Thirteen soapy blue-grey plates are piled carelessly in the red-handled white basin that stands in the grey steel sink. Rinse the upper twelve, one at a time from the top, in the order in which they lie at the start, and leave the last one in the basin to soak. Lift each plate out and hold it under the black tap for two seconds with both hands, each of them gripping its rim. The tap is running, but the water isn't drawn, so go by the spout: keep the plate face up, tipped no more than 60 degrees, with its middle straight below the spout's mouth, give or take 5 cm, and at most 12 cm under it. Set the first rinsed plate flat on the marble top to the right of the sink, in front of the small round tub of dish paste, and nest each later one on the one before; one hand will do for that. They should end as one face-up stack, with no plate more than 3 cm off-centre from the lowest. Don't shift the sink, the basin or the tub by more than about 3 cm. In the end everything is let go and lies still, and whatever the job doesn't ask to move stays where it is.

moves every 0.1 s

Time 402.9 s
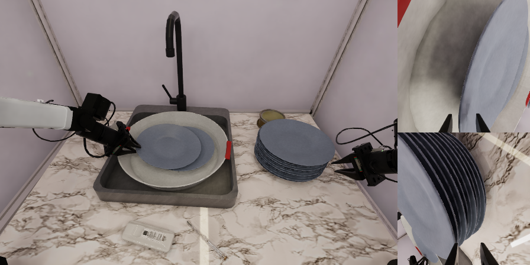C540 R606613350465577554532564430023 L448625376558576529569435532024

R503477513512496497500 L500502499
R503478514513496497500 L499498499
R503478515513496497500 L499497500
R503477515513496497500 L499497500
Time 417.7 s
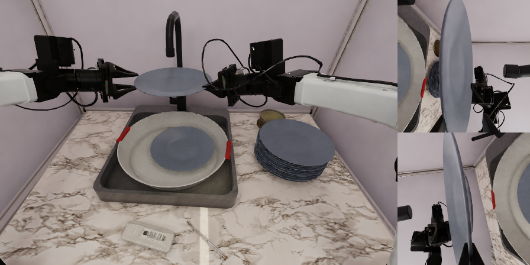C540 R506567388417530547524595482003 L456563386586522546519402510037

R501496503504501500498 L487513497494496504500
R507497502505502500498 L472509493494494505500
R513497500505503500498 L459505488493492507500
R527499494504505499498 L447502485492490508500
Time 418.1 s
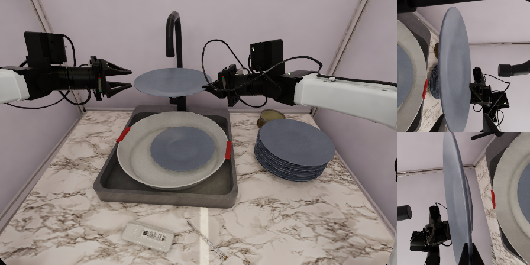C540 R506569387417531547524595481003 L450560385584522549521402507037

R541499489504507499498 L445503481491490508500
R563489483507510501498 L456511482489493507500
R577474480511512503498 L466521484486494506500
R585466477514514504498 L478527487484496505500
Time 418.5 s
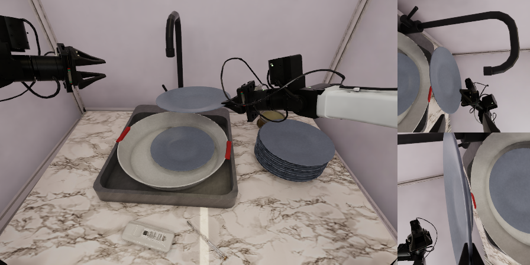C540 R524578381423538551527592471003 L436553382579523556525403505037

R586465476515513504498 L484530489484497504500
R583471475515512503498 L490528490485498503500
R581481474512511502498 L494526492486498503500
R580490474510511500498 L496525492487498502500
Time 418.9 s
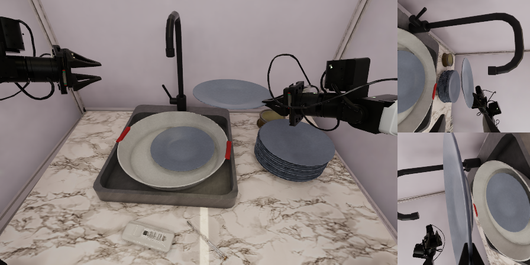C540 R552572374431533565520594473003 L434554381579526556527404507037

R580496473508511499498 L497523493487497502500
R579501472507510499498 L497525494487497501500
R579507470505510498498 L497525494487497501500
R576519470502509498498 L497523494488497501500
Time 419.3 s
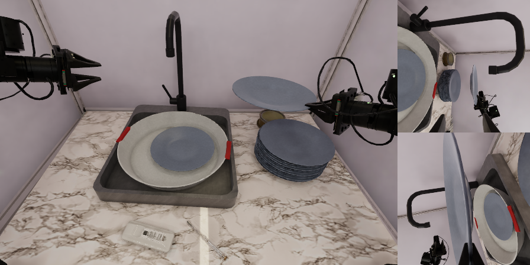C540 R580570367443528577515596476003 L434555380579527555527404509037

R572529470500508497498 L497522495489497501500
R558550475499506497498 L497521496490498501500
R545567480498504497498 L498518497492498501500
R523577488498500497498 L499513498494499501500
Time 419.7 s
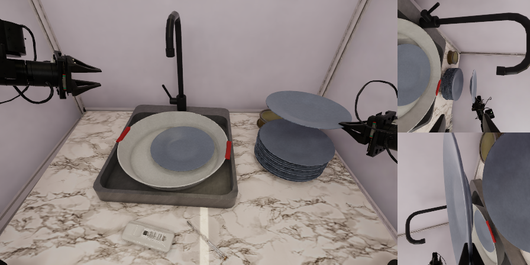C540 R602584360455532583512595470003 L433559379577532555528405516037

R508575496500498497498 L499507500497499500500
R500560502503496497498 L500502501
R499547503506497496498
R499529503508497496498
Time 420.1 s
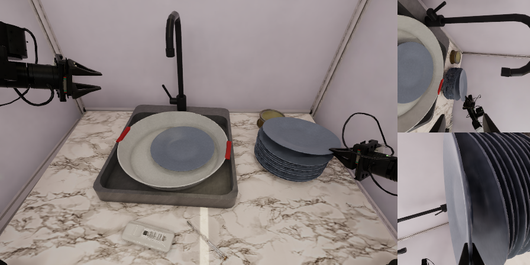C540 R604605359454537581511593464003 L433561379577534554528406519037

R498519503509497496498 L500498501
R498512501508497496498 L500498501
R497512499505497497498 L500498501
R496509496504497498498 L500498501
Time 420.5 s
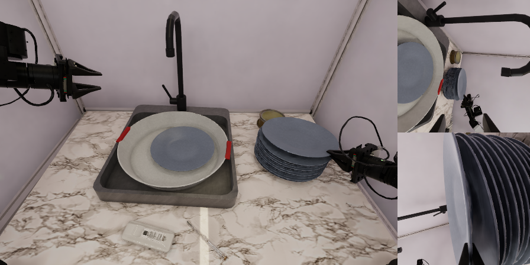C540 R604608361455534583514594469003 L433561379577533554528406519037

R496508496503498499498 L500498501
R495508495502498499498
R495509494
R495509494
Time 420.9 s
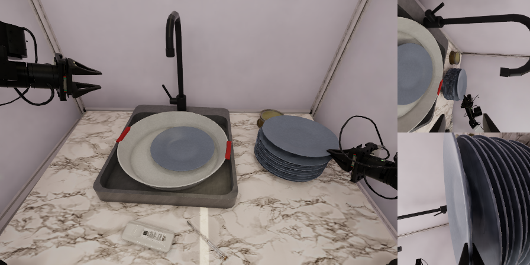C540 R604607361455533583515595471003 L433560379577533555528406518037

R495510494
R496509494
R497506497
R498503498
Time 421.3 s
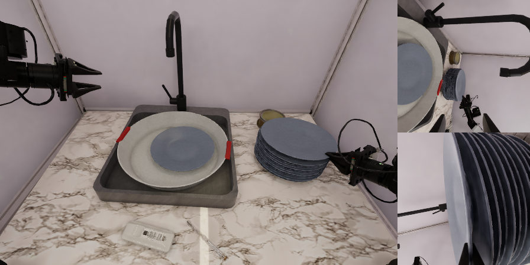C540 R603609360454532583515595472003 L433560379577533555528406518037

R499502499
hold
hold
R500501499499500501522
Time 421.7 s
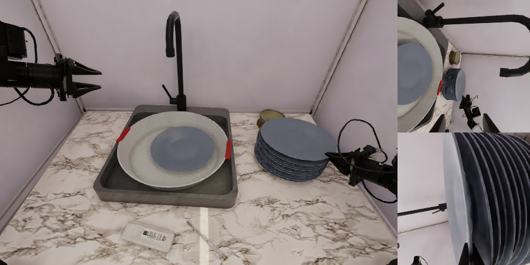C540 R603609360454532583516595472004 L433560379577533555527406518037

R500501499499500501522
R500502499496500499518
R502505499492502498500
R502505500486502495500
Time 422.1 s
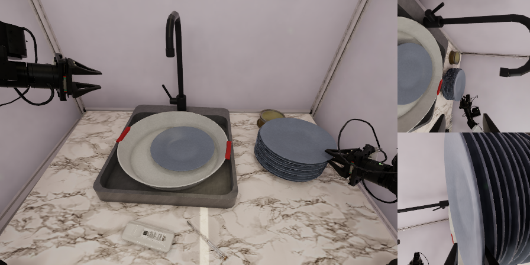C540 R602609360452532582517595473023 L433560379577533555527406518037

R503501502482503491500
R503499503475503486500
R503502500469504483500
R504508493465504483500
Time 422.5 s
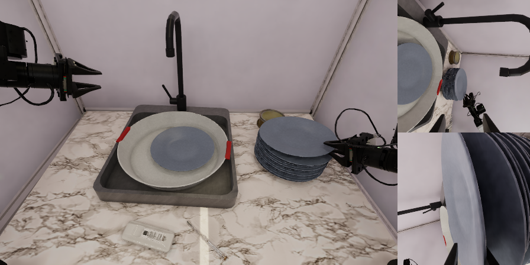C540 R601603364455547576527588462023 L433560379577533555527405518037

R506513486465505483500
R513516471470505488500
R519517460476505492500
R522502454481505495500
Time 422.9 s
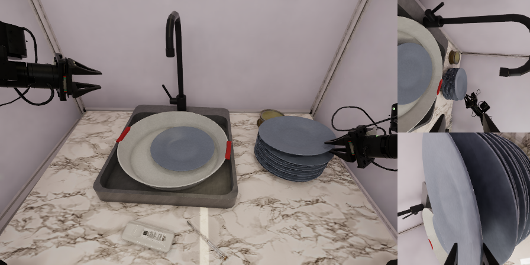C540 R603603361461564566535577446023 L433560379577533555527405518037

R522480456487504496500
R516463464491503496500
R510461468492501498500
R504476469489500500500
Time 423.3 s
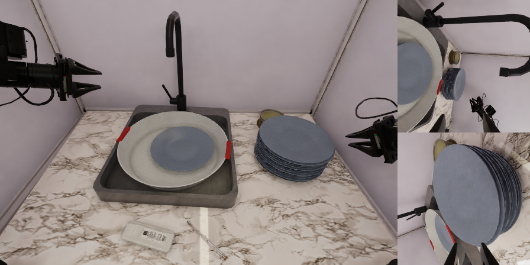C540 R609589356466564568537576447023 L433560379577533555527405518037

R502488469486501502500
R499497472486501502500
R499499475488501502500
R499503479489501502500
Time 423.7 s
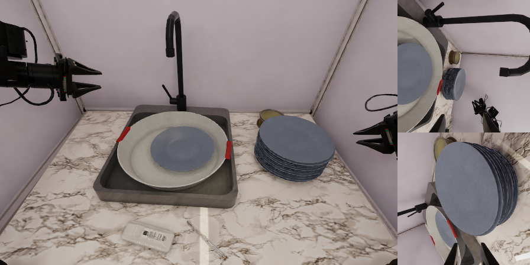C540 R610585353465566566537575445023 L433560379577533555527405518037

R499504481490502502500
R499505483491502501500
R499505485491502501500
R499504485491502501500
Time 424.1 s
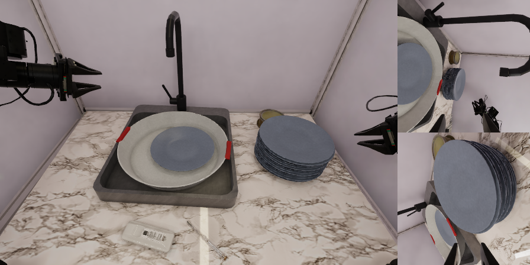C540 R610585352464567565537574444023 L433560379577533555527405518037

R499504485491502501500
R500505486492502501500
R500507488493502500500
R501507490494502500500
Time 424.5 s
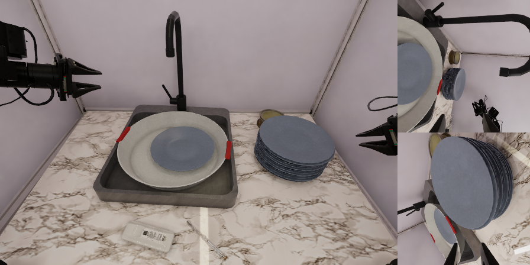C540 R610585350464569563536572441023 L433560379577533555527405518037

R500506493495502500500
R500504496497501500500
R500503498
hold
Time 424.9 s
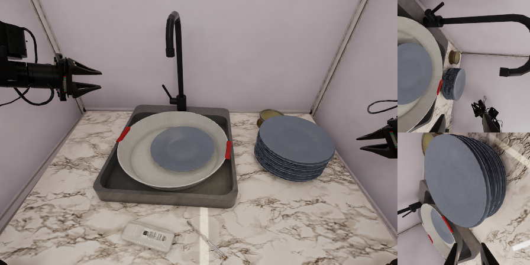C540 R610586348465571560536570438023 L433560379577533555527405518037

hold
hold
hold
hold
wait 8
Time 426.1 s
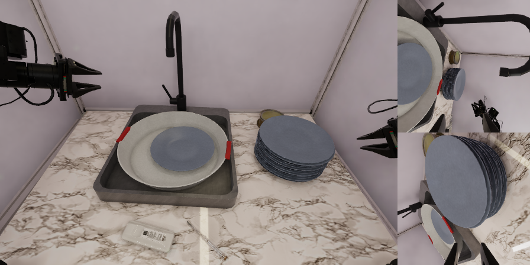C540 R610586348465571561536570439023 L433560379577533555527405518037

done
